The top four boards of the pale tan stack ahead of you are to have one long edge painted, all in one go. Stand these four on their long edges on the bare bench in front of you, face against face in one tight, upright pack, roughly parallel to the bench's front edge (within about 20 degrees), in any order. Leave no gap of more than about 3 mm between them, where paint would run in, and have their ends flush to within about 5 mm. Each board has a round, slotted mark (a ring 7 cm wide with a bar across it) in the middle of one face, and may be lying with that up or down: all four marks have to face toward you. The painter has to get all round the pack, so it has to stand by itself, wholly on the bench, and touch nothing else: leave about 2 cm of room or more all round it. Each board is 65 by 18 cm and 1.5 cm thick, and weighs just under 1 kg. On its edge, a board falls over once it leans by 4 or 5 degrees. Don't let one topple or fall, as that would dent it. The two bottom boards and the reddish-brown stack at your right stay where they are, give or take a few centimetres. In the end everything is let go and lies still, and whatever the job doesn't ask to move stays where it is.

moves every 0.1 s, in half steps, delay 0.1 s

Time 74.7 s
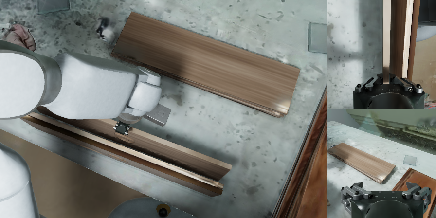C574 R622705272483559579597498523102e596669131 L471741302477597496464488407015e444591284

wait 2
L499504496
L496508493
L493512487
L490516484
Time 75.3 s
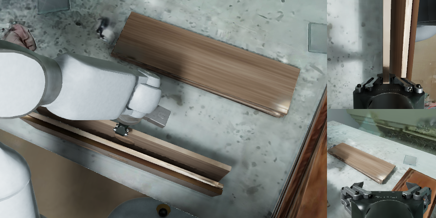C574 R622705272483559579597498523102e596669131 L471742301477597496464488407015e444592285

L490518482
L490518482
L493516487
L493514489498500500490e514506505
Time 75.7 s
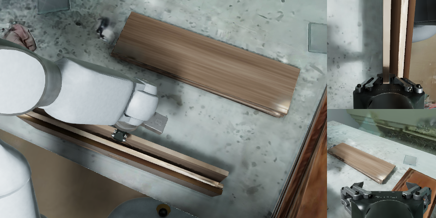C574 R622705272483559579597498523102e596669131 L469745298478597496464488407015e444593286

L497514495e514506505
L497514497
L497512497
L497508497
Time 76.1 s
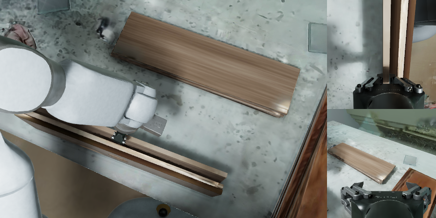C574 R622705272483559579597498523102e596669131 L469748297478597496464488407015e445595287

L498504499499500502514
L498502499499500502511
L500502498498500500509
hold
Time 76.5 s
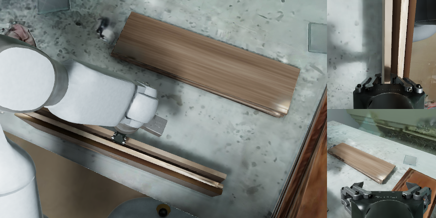C574 R622705272483559579597498523102e596669131 L469749297477597495465487407024e446595288

hold
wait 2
L500494500500500500493
L498486499500500500493
L497480495500500500495
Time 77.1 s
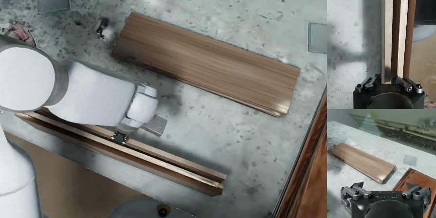C574 R622705272483559579597498523102e596669131 L469748297477597495465487407021e446595287

L495478489
L497474486
L497472486
L498466490
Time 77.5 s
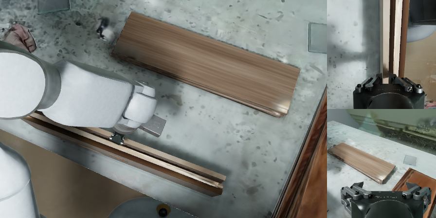C574 R622705272483559579597498523102e596669131 L468744296477597495464487407018e444591284

L499460494
L504444507506500484512
L508432515513500468512
L509430520514500464509
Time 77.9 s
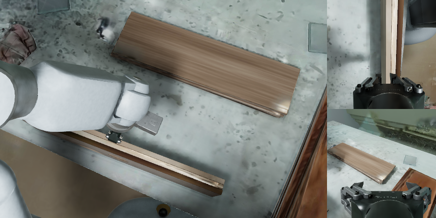C574 R622705272483559579597498523102e596669131 L469734297485599498464493407024e435585276

L512434526512502464500e402470416
L515442536514500462500e406486426
L513450538514500464500
L506476515508500480500
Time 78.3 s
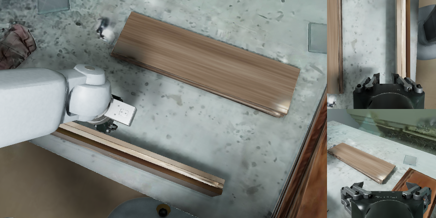C574 R622705272483559579597498523102e596669131 L472721304512599508463512408030e414580261

L500494502503498493500
L501500496
hold
hold
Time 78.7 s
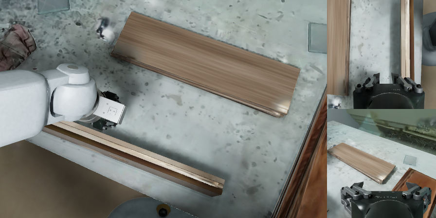C574 R622705272483559579597498523102e596669131 L472719305518598511465517408030e408581258

hold
L500500498505532505500
L500500498512564507500
L500500498517586510500
L497502497517600512500
L499502496517606512500
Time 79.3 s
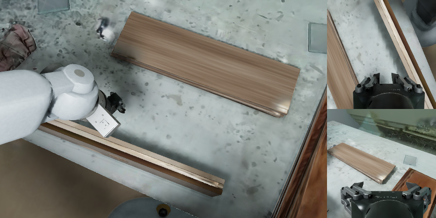C574 R622705272483559579597498523102e596669131 L473719306518598512423521440030e408580257

L500500498519606512500
L499500496519604512500
L501500494519606512500
L503500495519606510500
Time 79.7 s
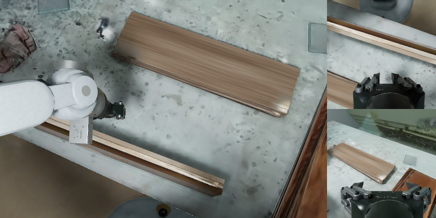C574 R622705272483559579597498523102e596669131 L472719306517598512403515518030e405582258

L505502495519604510500
L505502495517600510500
L504502493515596511500e477522507
L503502495509554504500e502498500
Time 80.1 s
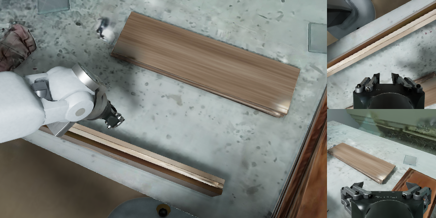C574 R622705272483559579597498523102e596669131 L473719306519597512442501582030e394591260

L497500497502516501500
hold
hold
hold
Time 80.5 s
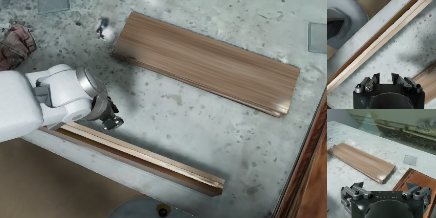C574 R622705272483559579597498523102e596669131 L474719306520597512455498589030e394591260

L500504510502500501500e508498508
L501512537508506506500e518502524
L503524571512512509500e532508550
L512534604519518512500e545518569
L525546624524524513500e558530587
